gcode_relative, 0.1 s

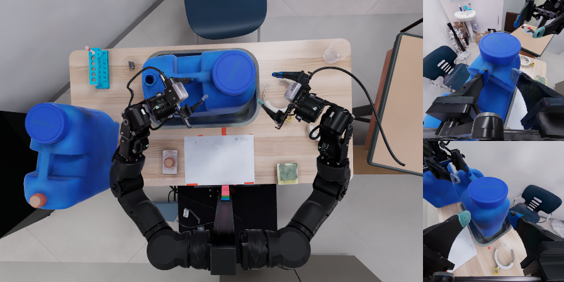R 426 -118 436, 50 79 -34, 85 -53 0, 73. L 431 59 430, 42 -84 -35, -89 -45 0, 43. Camera 304 0 1214, -2 5 -100, -3 -100 -4

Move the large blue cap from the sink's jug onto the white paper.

T1 G91 G1 X-0.8 Y-0.1 Z-1.4 A-0.3 B0.2 C0.0 S73.9
T2 G91 G1 X-0.1 Y0.0 Z-0.5 A0.0 B0.0 C0.0 S41.6
